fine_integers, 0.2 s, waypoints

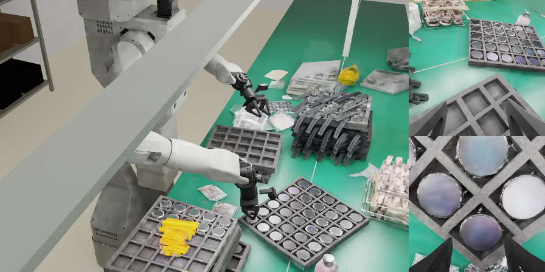R 572 -334 67, 19 6 -98, 28 -96 -1, 53. L 492 134 232, 73 -55 -40, -52 -83 20, 59. Base. Camera 849 -1642 1337, -28 78 -56, 94 34 0
57243,-33407,6683,-30578,-4342,-3146,5291,49206,13350,23196,22519,-4824,13647,5906,0,0,0

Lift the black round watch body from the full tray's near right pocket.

57353,-33938,6541,-30681,-4290,-3104,5344,49199,13340,23190,22514,-4823,13632,6012,-4,-3,-1
